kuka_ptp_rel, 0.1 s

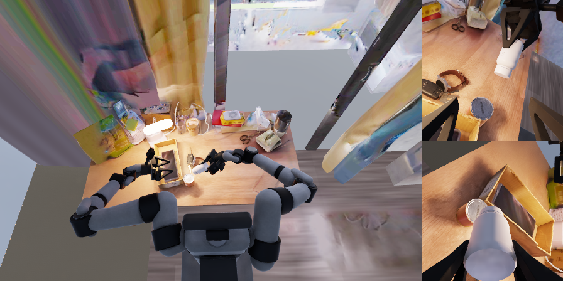R joints -35 42 -55 -101 -13 -28 -46, 378 48 182, -12 78 -61, 61 54 58, 41. L joints -14 89 -39 -109 67 -11 -60, 373 219 210, 21 -93 -30, -87 -32 38, 71. Camera -153 10 1344, 51 0 -86, -3 -100 -2

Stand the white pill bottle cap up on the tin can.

R: PTP_REL {A1 0.58, A2 0.67, A3 0.22, A4 -0.32, A5 0.68, A6 -0.86, A7 1.19}
R: GRIP(24.1)
L: PTP_REL {A1 0.29, A2 -0.42, A3 -0.31, A4 -0.25, A5 1.33, A6 -0.02, A7 -0.48}
L: GRIP(72.1)
